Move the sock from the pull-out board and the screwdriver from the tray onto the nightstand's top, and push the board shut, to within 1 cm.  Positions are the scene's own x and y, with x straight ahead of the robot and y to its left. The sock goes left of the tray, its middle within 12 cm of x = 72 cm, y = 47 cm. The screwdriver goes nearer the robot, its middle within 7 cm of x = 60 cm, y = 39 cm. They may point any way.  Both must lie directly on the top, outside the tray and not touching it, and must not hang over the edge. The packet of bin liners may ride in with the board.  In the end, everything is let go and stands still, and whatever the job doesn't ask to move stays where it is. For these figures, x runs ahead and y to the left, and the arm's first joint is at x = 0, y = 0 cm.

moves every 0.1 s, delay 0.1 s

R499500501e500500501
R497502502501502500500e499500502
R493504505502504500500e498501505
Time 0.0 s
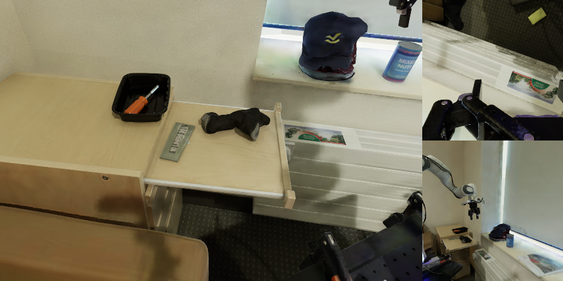C542 R614547395526596491405525483088e606439289

R487507509503506499500e497501509
R481509513505509499500e495502513
R476512517506511499500e494503517
R471514520507513499500e492504520
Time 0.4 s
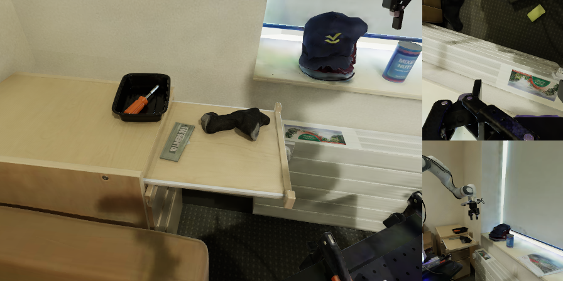C542 R611549396526596492404526489088e605439291

R467517523508515499500e491505524
R463519525508518500500e489506527
R459521526509519500500e488508529
R456524526510521500500e486509530
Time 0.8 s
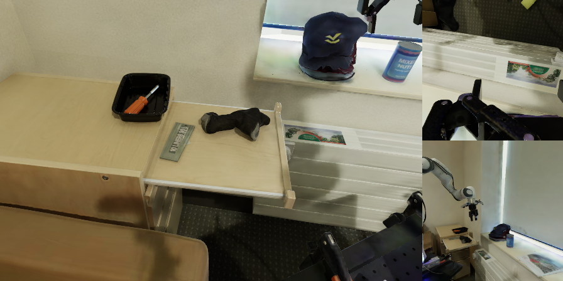C542 R602553400527596495404527505088e603440296

R452526525510522501500e484510531
R449528524510523501500e482511531
R447529523510524502500e480513531
R445531522511525502500e479514531
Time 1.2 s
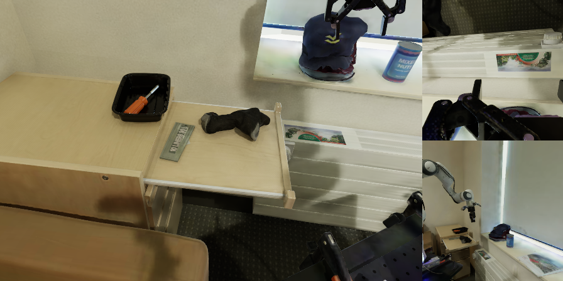C542 R587561406526597499407525528088e599442303

R443532520511525503500e478515530
R442534518510526504500e477517529
R440534515510526504500e476518528
R439535512509526505500e475519527
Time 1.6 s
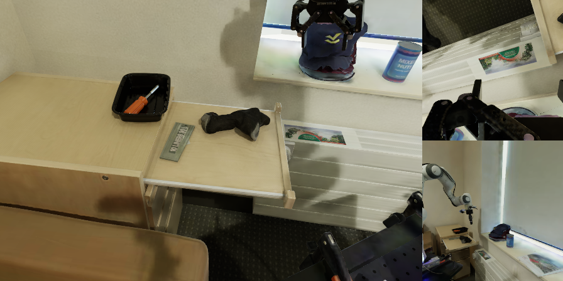C542 R571570410524597504417518552088e592446311

R438536509509526505500e474520525
R439536506508526506500e474520524
R440536504508526506500e474521522
R442535501507525507500e475521520
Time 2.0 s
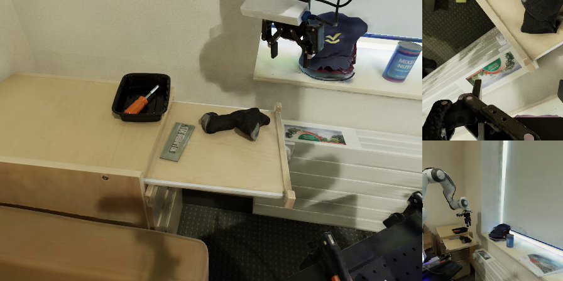C542 R553581410521598507432509573088e585451317

R445534499507524507500e475521518
R448532497506523507500e476520516
R451531496505522506500e477520514
R454528495504521506500e479519512
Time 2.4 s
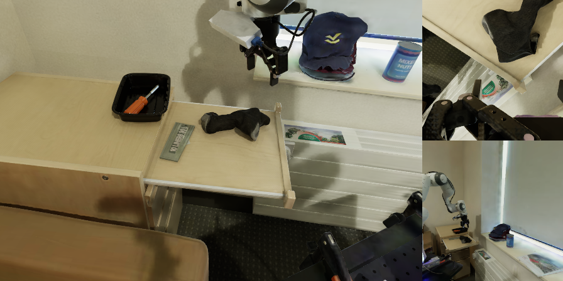C542 R538591408517598509450500587088e579456322

R457526495504519506500e480518511
R462524495503517506500e482517509
R467521495502515505500e485515507
R473517496502512504500e487512506
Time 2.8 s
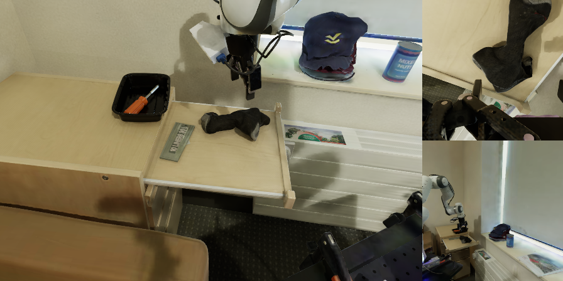C542 R526598406514598510466495594088e573461324

R478513497502510504500e490510505
R484508499501507503500e493507503
R489504501501505502500e495505502
R492502502501503502500
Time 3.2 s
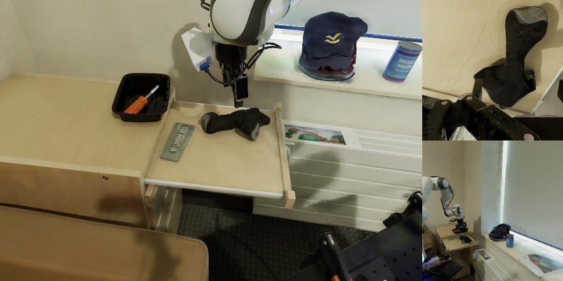C542 R521602404513599511474493596088e571463325

R494501502500503502500
R494501501
R495501501
R495501501
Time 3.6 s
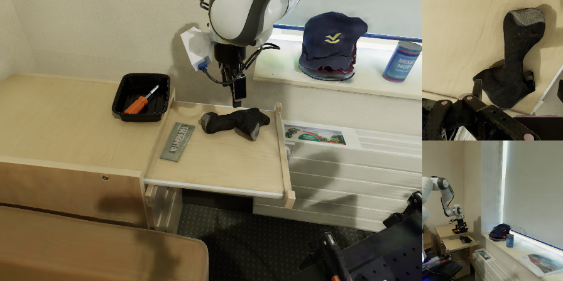C542 R521602404512599511476493597088e570464326

R496501500
R498501500
hold
hold
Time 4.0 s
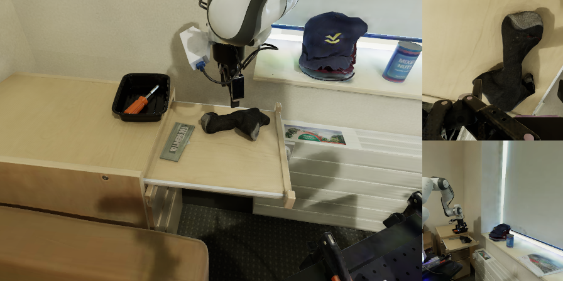C542 R520603404511599510477493597088e570464326

hold
hold
R501508502500501500482
R501516504501504500482
R502527506501507500484
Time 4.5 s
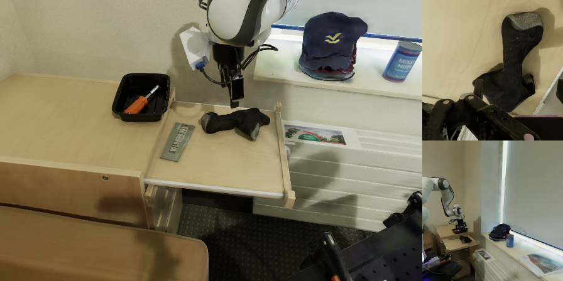C542 R519603404511599510478493597081e570465326

R503535509501509500494
R504540511501508499500
R504540511501506499500
R502529509501504499500
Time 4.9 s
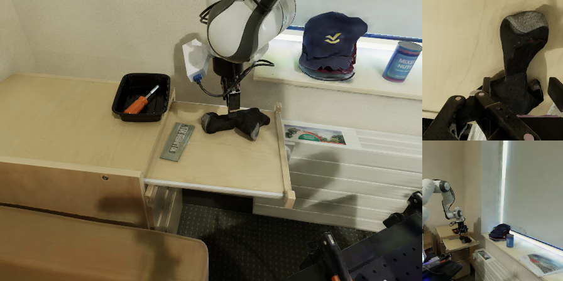C542 R520613406512599509485492599070e567470330

R502525508
R502520507
R502518506
R503516506
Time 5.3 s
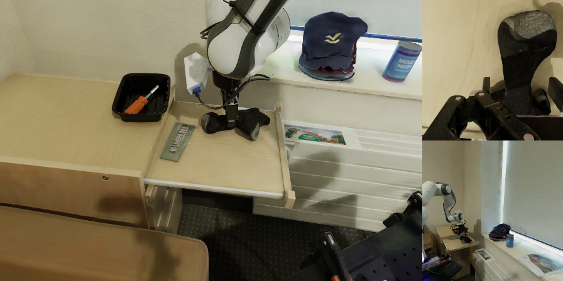C542 R521621407512599509488492599070e565476333

R503514505
R503512505
R503511504
R503510504
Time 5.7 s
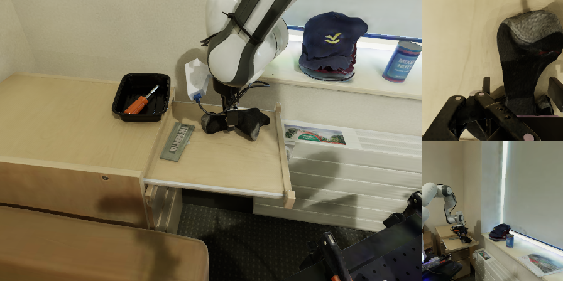C542 R521625408512599509488492599070e564479335

R503510504
R503508504
R502506504500499499460
R502503503500499499460
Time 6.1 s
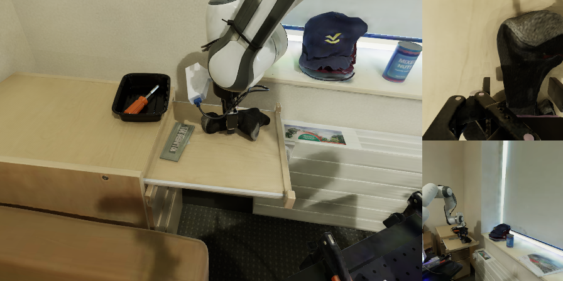C542 R521628408512599509488492599069e563481335

R502501503500499499460
R503500502500499499460
R503499502500499499460
R503500501500499499460
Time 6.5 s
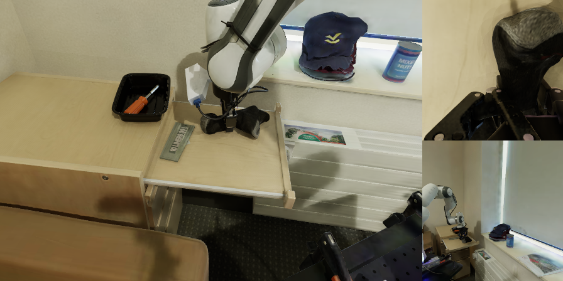C542 R521629408512599509488492599036e563482336

R503500501500499499469
R502500500500499500470
R502500500500499500470
R501500499500499500470
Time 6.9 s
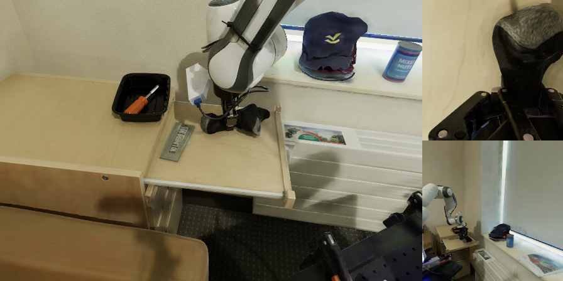C542 R522629409512599509488492599030e563482336

hold
hold
hold
hold
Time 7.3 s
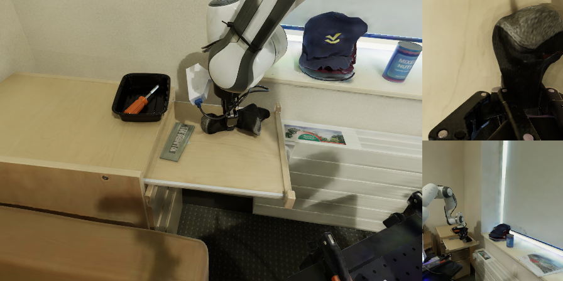C542 R522629409512599509488492599030e563481336

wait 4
R500489499
R500478500
R500458500
R501440498
R498426494500494499490
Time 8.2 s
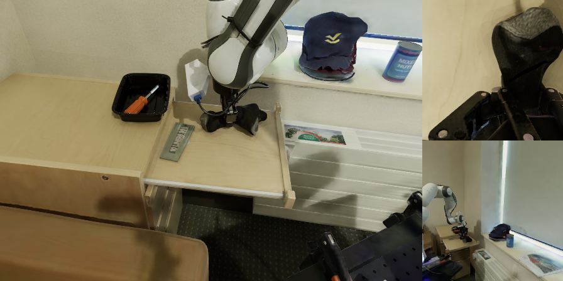C542 R521625410511599511487491599030e564479335

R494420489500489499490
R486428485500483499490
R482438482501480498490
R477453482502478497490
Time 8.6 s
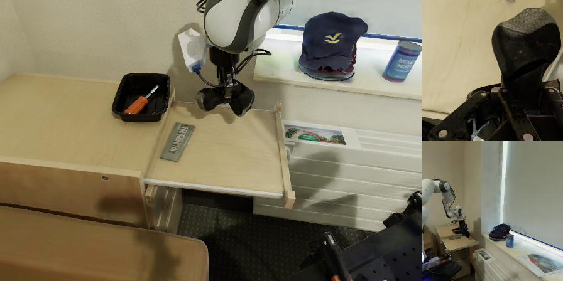C542 R516604411509599514476488596026e568468328

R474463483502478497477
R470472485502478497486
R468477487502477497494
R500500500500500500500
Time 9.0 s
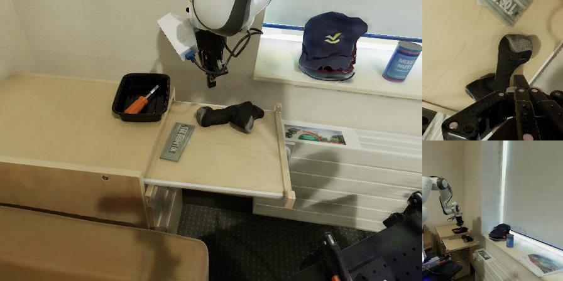C542 R506594407505598519454485588000e569463324

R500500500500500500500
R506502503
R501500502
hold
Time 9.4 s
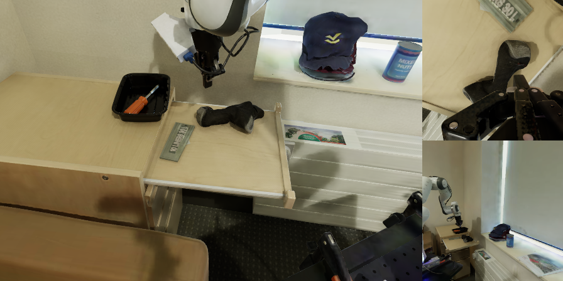C542 R504594406505598519452485586000e568463323

hold
R506505506499504500540
R513511510498508500540
R518517514497513499540
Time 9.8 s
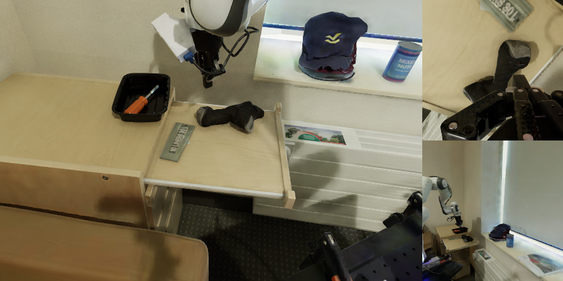C542 R505594406505598519452485587006e568463323

R519519515496516499540
R516518515496516499540
R511514513496514499540
R508511511497512499533
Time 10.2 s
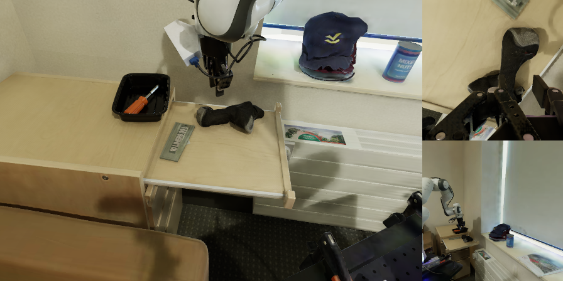C542 R511600409508598516462488592041e568466326

R506508509497510499525
R505506508497509499516
R505506507497508499508
R506505508497508499500
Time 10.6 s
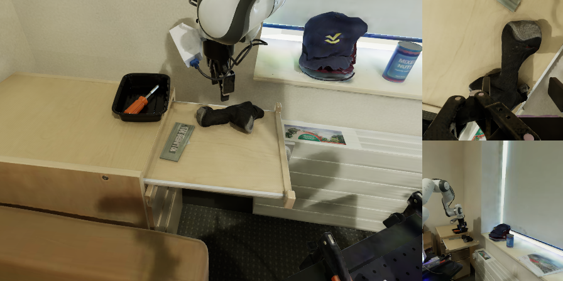C542 R513603411509599514468489594070e568468328

R506506508497508499500
R505505507498507499500
R502503505498506499500
R500501503498505499500
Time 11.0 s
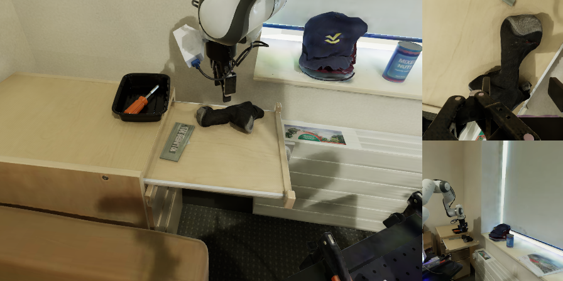C542 R515604413510599513472490595070e568469330

R499500503498504499500
R499499502498504499500
R499499502498504499500
R499499502499503500500
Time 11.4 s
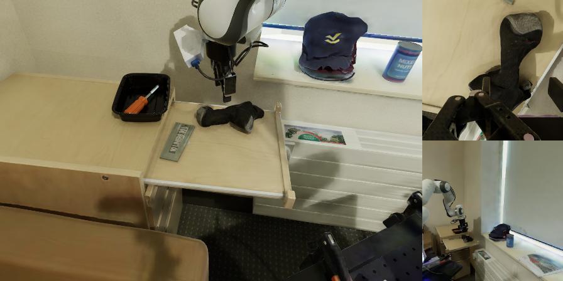C542 R515604413511599512473491596070e568470330

hold
hold
hold
hold
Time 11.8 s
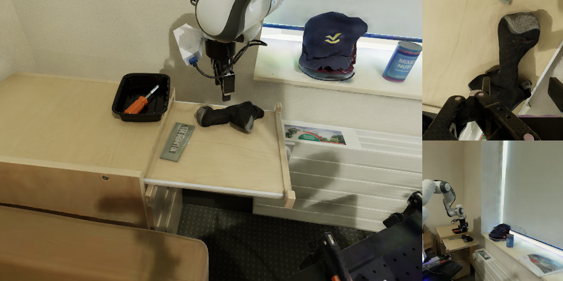C542 R515604414511599511475492597070e567471330

hold
hold
hold
hold
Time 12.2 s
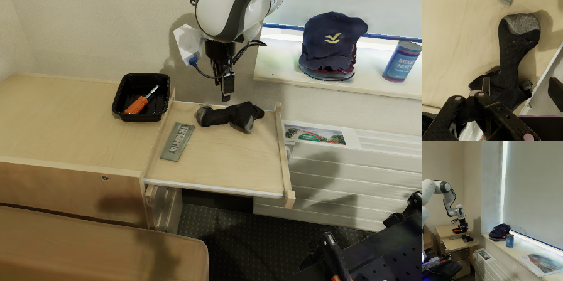C542 R515604413511599511475492597070e567471331

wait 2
R502508500
R505516501
R507527503500501500500
R508536505
R507541508
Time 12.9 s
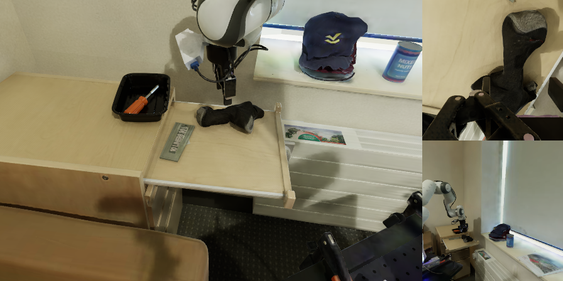C542 R517608413512599509476494597070e567472332

R505542510
R502531511
R501527511
R500522511503500501500
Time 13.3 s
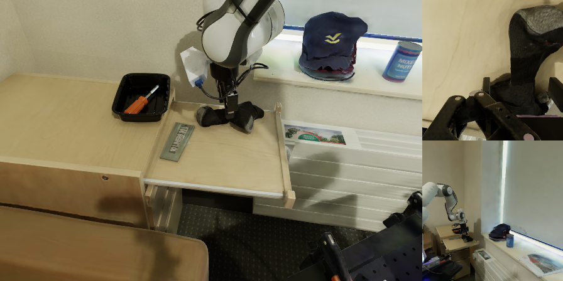C542 R519619413512599508477495597070e566478336

R500520511503499500500
R500519510503499500500
R500517510503499500500
R500515510503499501500
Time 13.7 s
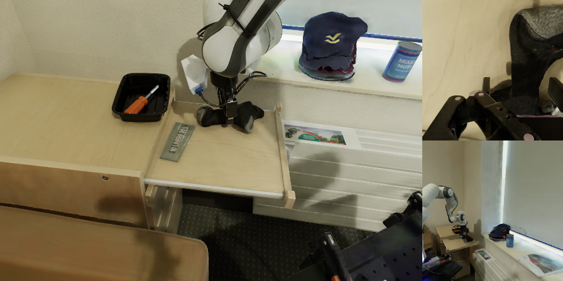C542 R519625414512599508477495597070e565482337

R500513510504499501500
R501512509504499501500
R501512509503499500500
R501511508503499500500
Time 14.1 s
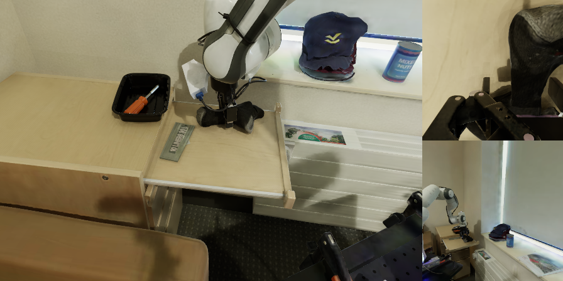C542 R520628414511599508477495597070e564485339

R500508508503499500460
R500505508503499500460
R500503507503499500460
R500502507503499500460
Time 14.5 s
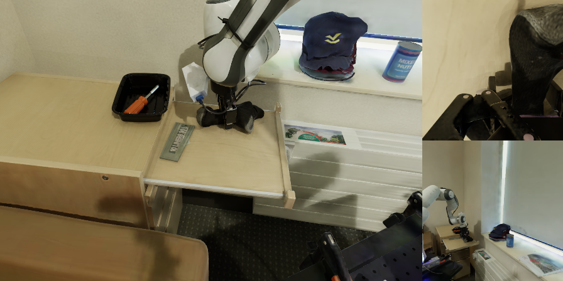C542 R520630415511599508477495597054e564486339

R501502507503499500460
R501502506503499500460
R501502504502499500468
R500502501502499499473
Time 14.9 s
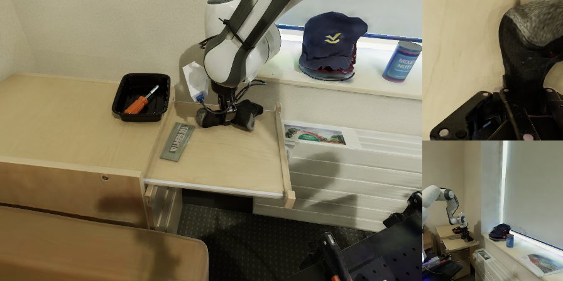C542 R520630416511599509477493597026e564487339

R500501500501499499474
R500500499501500499474
hold
hold
